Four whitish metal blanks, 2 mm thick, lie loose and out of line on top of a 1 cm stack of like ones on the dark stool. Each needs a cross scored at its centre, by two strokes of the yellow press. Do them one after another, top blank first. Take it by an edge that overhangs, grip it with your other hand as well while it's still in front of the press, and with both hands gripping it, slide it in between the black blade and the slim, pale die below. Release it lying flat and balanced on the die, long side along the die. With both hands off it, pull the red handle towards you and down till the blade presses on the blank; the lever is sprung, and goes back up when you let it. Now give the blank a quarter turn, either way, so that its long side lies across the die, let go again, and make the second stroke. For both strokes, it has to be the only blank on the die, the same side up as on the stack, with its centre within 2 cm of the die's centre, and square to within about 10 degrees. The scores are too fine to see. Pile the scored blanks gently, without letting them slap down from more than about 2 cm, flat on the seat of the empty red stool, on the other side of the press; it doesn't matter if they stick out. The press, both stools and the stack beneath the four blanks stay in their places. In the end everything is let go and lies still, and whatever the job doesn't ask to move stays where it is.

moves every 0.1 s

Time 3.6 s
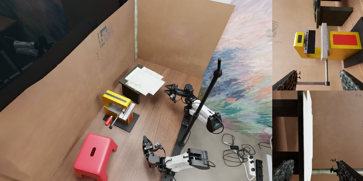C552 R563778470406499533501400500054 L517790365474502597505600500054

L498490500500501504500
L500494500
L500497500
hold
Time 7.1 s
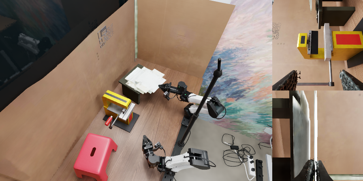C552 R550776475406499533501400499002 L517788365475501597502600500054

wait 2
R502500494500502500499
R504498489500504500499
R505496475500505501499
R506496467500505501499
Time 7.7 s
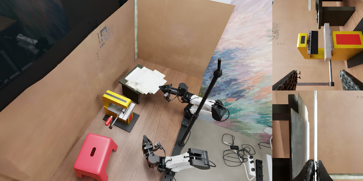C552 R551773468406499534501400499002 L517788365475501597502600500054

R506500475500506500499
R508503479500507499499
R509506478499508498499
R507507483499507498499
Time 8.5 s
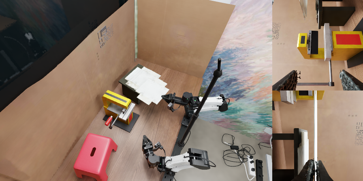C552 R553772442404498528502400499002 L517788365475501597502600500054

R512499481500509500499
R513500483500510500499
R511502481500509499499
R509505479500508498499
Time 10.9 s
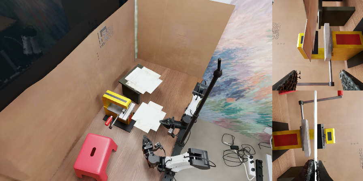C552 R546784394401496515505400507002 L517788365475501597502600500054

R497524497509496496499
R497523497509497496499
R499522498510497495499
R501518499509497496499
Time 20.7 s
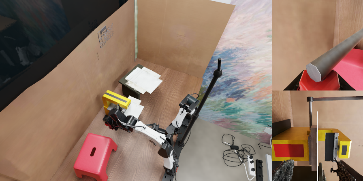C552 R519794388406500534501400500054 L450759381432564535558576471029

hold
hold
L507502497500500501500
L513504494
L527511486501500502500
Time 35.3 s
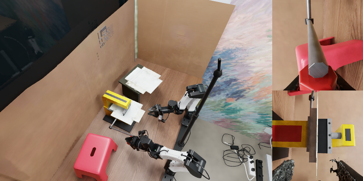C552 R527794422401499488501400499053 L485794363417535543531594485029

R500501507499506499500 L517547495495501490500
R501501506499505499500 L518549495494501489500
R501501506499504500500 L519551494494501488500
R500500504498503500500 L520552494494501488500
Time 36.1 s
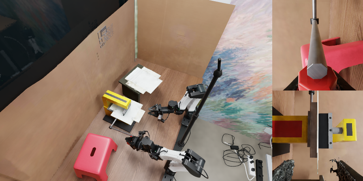C552 R527795423400500493500400500053 L485794363415528544525596488029

L522559493492501484500
L522557493493501484500
L521557493493501484500
L522557493493501484500
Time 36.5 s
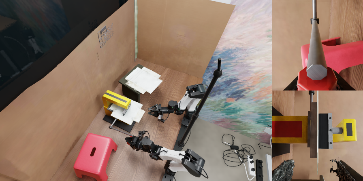C552 R527795423400500493500400500053 L484794363415528544525596488029

L522557493492501484500
L522557493492501484500
L522557493492501484500
L520548494492501484500
L518540495492501484500
L516527496493501484500
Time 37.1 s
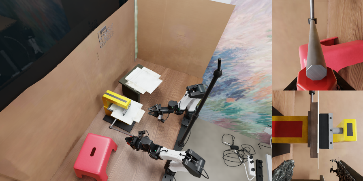C552 R527795423400500493500400500053 L485794363416533543529595486029

L512514498494501485500
L510509499495501488500
L506496501498501492500
L503483503500501495500
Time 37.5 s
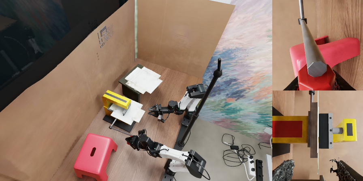C552 R527795423400500493500400500053 L486795362421546540541589478029

L498472506501501496500
L492462510502501498500
R494500500 L485456514503501498500
R489499499 L482460515502501497500
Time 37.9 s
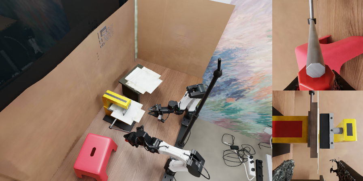C552 R527795423400500493500400500053 L482784364423551539545586476029

R484499498 L482465514502501496500
R478498498 L479466514502501496500
R475499497 L477467515502501496500
R476500497 L478472514502501497500
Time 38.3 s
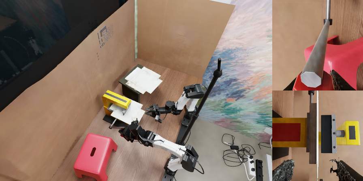C552 R521795423400500493500400500053 L474774369426555538549583474029

R479500498 L477473515501500497500
R481500498 L476474516501500496500
R486500499 L482481512502500497500
R491501499 L480483512502500497500
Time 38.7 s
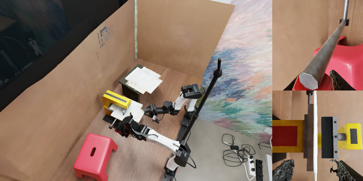C552 R517794422400499493501400501053 L466766373428559537552581472029

R494502500 L477483514501500496500
R495502500 L474482516501500496500
R495502500501500500480 L476485515501500497500
R495502500501500500480 L479488513501500497500
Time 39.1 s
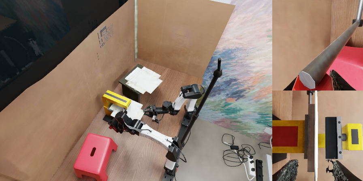C552 R516794422400500493500400501043 L458762377430562535555578471029

R496502500501500500491 L481489512502501497500
R497499501 L488492509502501498500
R499498501501500501466 L490493508
R500498501500500501466 L492494507502500498500
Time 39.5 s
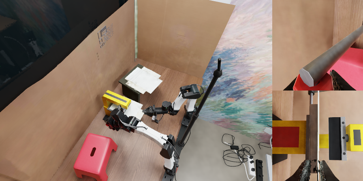C552 R515795422400500493500400500010 L452760380431564535556577470029

R500498501500500501490 L493495506
R501499501 L496497504
R502496501 L499497503
R502493500 L500495503
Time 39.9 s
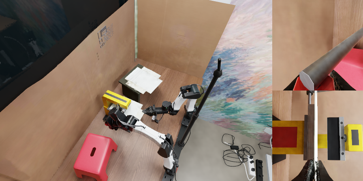C552 R515794422400500493500400500002 L450760381432565534558576469029

R503490500501500501499 L501495502
R504488500 L501496502
R503489501 L501497502
R503490501 L501497501
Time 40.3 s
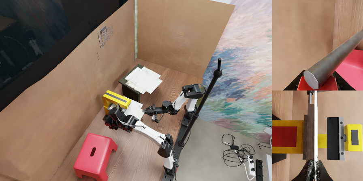C552 R515793422400501493499400500002 L450760382433565535558576470029

R502490501 L500498501
R502490501
R502490501
R502490501
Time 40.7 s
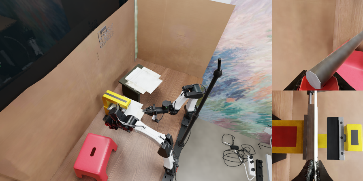C552 R516793422400501493499400500002 L451759382433565536558576471029

R502491501
R502492501
R501492500
R501493500
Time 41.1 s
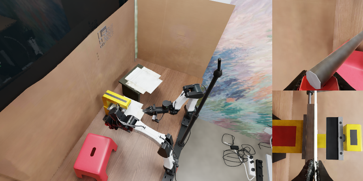C552 R516793422400501493499400499002 L451759382433565536558576471029

R501494500
R501495500
R501497500
R500497500
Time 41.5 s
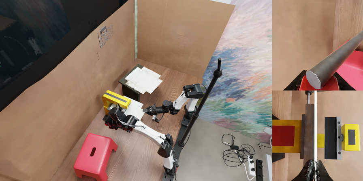C552 R516792422400500493500400499002 L451759382433565536558576471029

R500498500
hold
hold
hold
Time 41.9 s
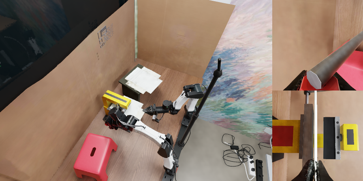C552 R516791422400499493501400499002 L450759382433565536558576471029

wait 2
R506500493500499500499
R513501487
R521501475500496500499
R524500469500495500499
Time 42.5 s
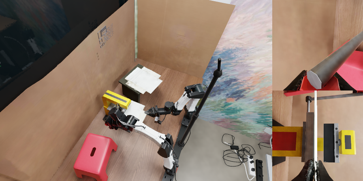C552 R521792416401499488501400499002 L450759382433565536558576471029

R522500472500496500499
R520500472500497500499
R520502471500498499499
R521503469500497498499
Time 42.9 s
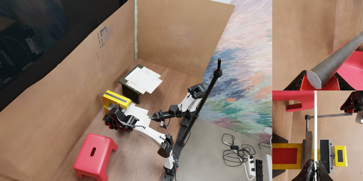C552 R528790403402498480502400500002 L450759382433565536558576471029

R513504481
R509503481500500498499
R508502476500499498499
R510500466500497498499
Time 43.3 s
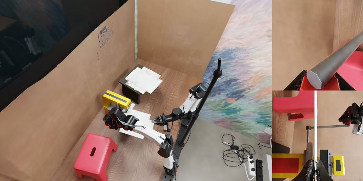C552 R533791394403499474501400499002 L450759382433565536558576471029

R506498473
R499492472499499500499
R492487468499499500499
R490486460499497500499
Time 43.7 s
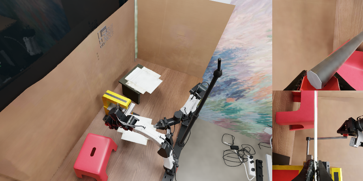C552 R535788384405499469502400499002 L450759382433565536558576471029

R492491466
R487493468500498499499
R480492467500499498499
R476489462500498499499
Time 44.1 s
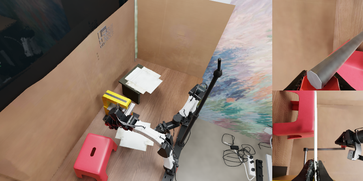C552 R532786375406499465501400499002 L450759382433565536558576471029

R482490469
R479490470
R473493470500499499499
R467492466500498498499
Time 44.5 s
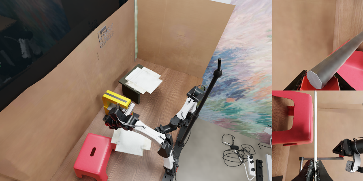C552 R524782364407499464502400499002 L450759382433565536558576471029

R475493474
R472492476
R467492476
R459493474
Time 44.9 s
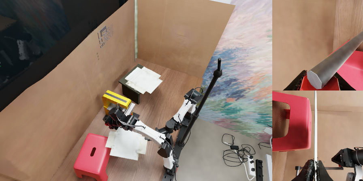C552 R516779357407499463501400499002 L450759382433565536558576471029

R469495481
R468496483500500500499
R463497482
R455497480
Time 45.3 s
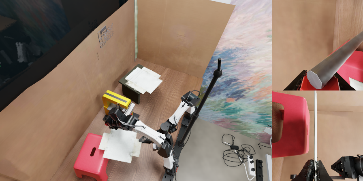C552 R505777353407499464502400499002 L450759382433565536558576471029

R467499485
R467500486500500499499
R462500485
R454500484499500500499
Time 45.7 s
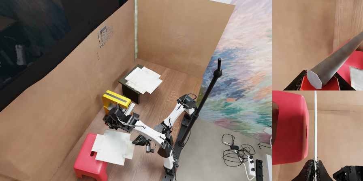C552 R494776349406499465501400499002 L450759382433565536558576471029

R465501489
R465503490500501500499
R461504489
R455504487500500500499
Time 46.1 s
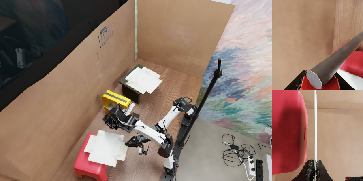C552 R482777347406499467501400500002 L450759382433565536558576471029

R465504491
R465506493500501500499
R462507491
R458508490500501500499
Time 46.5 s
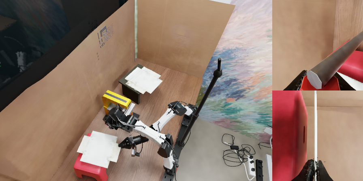C552 R472778346405499469501400500002 L450759382433565536558576471029

R468509493
R475514495
R480514494
R482515494
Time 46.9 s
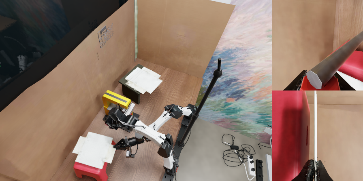C552 R463782345404499470501400500002 L450759382433565536558576471029

R484515494
R487511496
R491509496
R493508497
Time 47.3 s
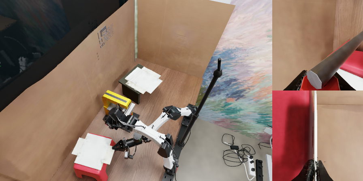C552 R461786345405500470500400499002 L450759382433565536558576471029

R494509496
R494510497499500500499
R494511497
R494511497
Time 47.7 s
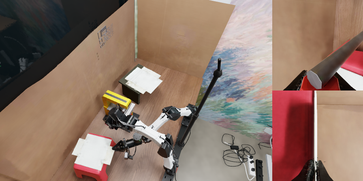C552 R461788344405500470500400499002 L450759382433565536558576471029

R494510497
R495509498
R495508498
R495508498
R495508498
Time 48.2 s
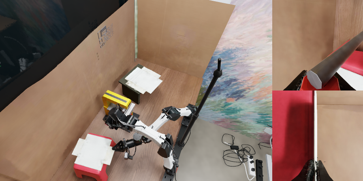C552 R461788344405499470501400500002 L450759382433565536558576471029

R495508498
R496507498
R497506499
R498505500
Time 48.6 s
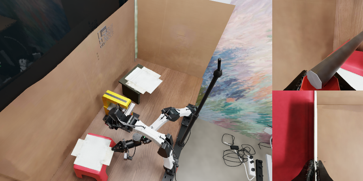C552 R460789344405499470501400500002 L450759382433565536558576471029

R499505500
R499505500
R499505501
R500505500
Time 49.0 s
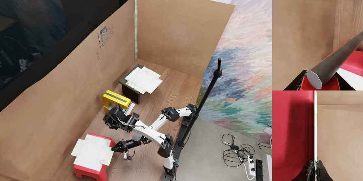C552 R460789343405499470501400500002 L450759382433565536558576471029

R500504501
R500504501
R500504501
R500504501
R500504501
R500504501
R500504501
R500504500
R500504500
R500504500
R500504501
R500504500
R500503500501500499540
R499503500501500499540
R500502500500500499540
R501500498500499500540
